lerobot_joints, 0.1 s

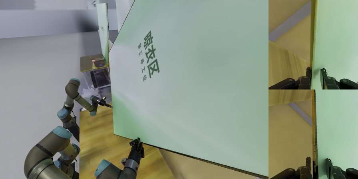R joints 42 -74 73 -74 -20 -59, 676 -482 472, 64 70 -32, -36 64 68, 28. L joints 74 -60 127 -236 -121 -228, 582 134 231, 67 -73 -17, -33 -49 81, 18. Camera 509 -753 1195, 32 71 -62, 91 -41 0
{"right_j1.pos": 41.8, "right_j2.pos": -74.1, "right_j3.pos": 72.7, "right_j4.pos": -74.1, "right_j5.pos": -19.6, "right_j6.pos": -59.4, "right_grip.pos": 31, "left_j1.pos": 74.3, "left_j2.pos": -60.3, "left_j3.pos": 127.0, "left_j4.pos": -235.7, "left_j5.pos": -121.4, "left_j6.pos": -228.4, "left_grip.pos": 21}

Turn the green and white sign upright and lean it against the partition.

{"right_j1.pos": 39.5, "right_j2.pos": -68.9, "right_j3.pos": 62.7, "right_j4.pos": -63.5, "right_j5.pos": -21.1, "right_j6.pos": -66.6, "right_grip.pos": 1, "left_j1.pos": 66.1, "left_j2.pos": -58.3, "left_j3.pos": 127.2, "left_j4.pos": -240.0, "left_j5.pos": -113.2, "left_j6.pos": -232.0, "left_grip.pos": 0}
